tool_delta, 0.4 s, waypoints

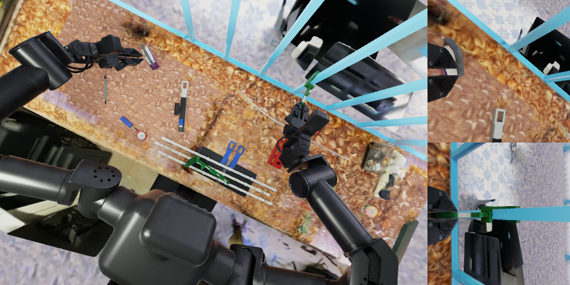R 336 798 123, 34 64 69, 89 1 -45, 8. L -297 834 321, 50 83 25, 16 20 -97, 9. Camera 996, 0 100 -2, 100 0 0

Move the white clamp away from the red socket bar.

R506500496500496500492 L515516509497494520532
